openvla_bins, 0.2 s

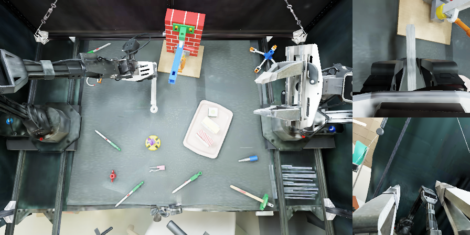R 142 -34 353, -86 22 -45, -11 -96 -25, 42. L -94 -171 861, 50 -11 86, 86 -5 -51, 14. Camera 877, 1 -23 -97

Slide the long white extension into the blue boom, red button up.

112 124 144 124 145 134 192 135 144 120 121 145 121 1
